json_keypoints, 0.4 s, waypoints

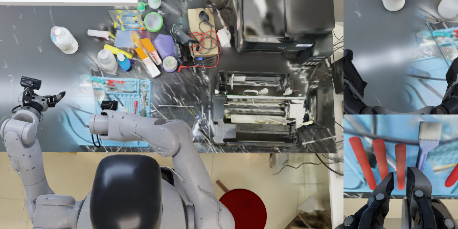R 296 150 19, -2 0 -100, 3 -100 0, 18. L 447 404 173, 77 -13 -62, -16 -99 1, 121. Camera 193 -103 1484, 13 0 -99, 4 -100 0
{"right": {"points": [298.4, 149.4, 138.6, 295.6, 168.8, 18.7, 296.8, 130.3, 18.6]}, "left": {"points": [354.5, 419.5, 247.9, 435.6, 334.3, 173.7, 458.3, 473.0, 172.3]}}

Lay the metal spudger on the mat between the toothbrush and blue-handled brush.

{"right": {"points": [299.7, 145.3, 178.4, 296.9, 164.5, 58.5, 298.1, 126.5, 58.4]}, "left": {"points": [354.4, 419.4, 247.4, 435.5, 334.1, 173.3, 458.2, 472.8, 171.9]}}
